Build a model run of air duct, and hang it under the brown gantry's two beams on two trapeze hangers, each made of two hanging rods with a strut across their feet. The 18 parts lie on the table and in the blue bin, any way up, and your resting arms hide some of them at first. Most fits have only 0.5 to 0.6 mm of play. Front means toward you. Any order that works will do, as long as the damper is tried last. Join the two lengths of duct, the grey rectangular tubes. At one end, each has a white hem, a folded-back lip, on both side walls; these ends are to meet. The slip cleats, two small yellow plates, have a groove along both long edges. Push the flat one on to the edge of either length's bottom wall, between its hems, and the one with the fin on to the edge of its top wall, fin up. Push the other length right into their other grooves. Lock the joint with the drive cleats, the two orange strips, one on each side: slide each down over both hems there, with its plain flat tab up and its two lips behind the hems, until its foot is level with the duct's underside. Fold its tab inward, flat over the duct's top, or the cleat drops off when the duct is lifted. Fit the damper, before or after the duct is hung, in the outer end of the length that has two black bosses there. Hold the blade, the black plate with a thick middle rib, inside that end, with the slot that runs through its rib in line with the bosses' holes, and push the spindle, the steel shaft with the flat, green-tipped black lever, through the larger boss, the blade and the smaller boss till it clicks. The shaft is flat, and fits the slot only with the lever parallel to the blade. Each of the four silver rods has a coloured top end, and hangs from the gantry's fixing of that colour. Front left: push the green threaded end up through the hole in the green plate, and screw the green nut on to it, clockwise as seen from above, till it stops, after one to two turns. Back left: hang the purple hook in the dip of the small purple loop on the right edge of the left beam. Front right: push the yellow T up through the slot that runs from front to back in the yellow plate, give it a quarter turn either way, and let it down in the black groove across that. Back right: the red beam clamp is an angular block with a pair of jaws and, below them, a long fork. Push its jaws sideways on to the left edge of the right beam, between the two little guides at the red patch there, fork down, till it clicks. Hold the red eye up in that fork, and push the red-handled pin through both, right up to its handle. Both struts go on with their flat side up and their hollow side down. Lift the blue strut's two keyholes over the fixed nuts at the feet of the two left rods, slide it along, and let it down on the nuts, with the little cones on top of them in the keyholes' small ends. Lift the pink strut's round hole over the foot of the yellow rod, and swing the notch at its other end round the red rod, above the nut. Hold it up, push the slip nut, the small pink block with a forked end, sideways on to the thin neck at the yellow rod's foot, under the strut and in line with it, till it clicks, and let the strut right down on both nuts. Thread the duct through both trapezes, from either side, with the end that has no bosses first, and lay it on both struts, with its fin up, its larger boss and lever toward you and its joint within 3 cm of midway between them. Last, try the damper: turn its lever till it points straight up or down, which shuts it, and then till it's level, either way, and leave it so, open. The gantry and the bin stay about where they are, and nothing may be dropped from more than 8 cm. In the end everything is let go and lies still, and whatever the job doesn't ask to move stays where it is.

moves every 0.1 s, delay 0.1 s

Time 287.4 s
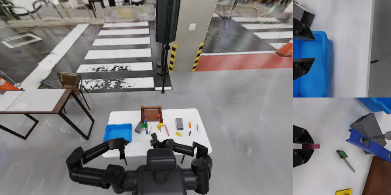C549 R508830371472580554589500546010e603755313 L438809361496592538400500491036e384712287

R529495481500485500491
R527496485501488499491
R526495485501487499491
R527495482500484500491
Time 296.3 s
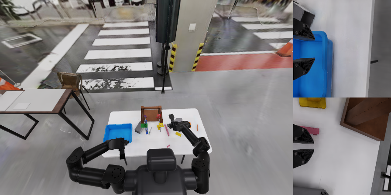C549 R559836424485585551596500528012e599749323 L438809361496592538400500491036e384712287

R500509500
R500511499
R500511498
R500511498
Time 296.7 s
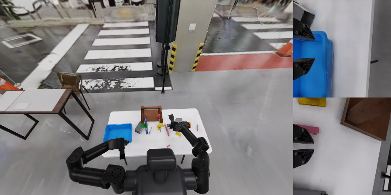C549 R559839424485584551596500528012e597750323 L438809361496592538400500491036e384712287

R501511498
R500511499
R498508495
R495505491
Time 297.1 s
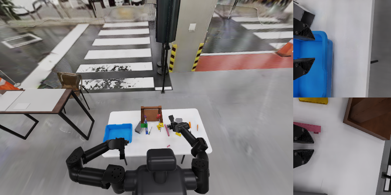C549 R559843423486585551596499528012e596751322 L438809361496592538400500491036e384712287

R493502488
R493500487
R493500486
R493500487
